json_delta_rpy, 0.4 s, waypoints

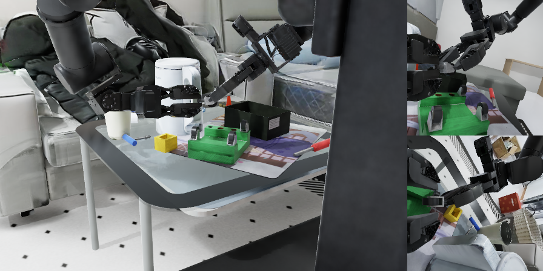R 301 32 143, 25 78 -57, 85 -46 -27, 43. L 317 67 140, -7 -99 -9, -25 11 -96, 10. Camera -527 573 387, 80 -50 -33, -53 -85 0

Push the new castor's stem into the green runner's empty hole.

{"right": {"position": {"x": 0.1, "y": 0.4, "z": -0.6}, "rotation": {"roll": -0.2, "pitch": 0.0, "yaw": -0.1}, "grip": 0.00}, "left": {"rotation": {"roll": 0.0, "pitch": 0.0, "yaw": 0.1}, "grip": 0.00}}
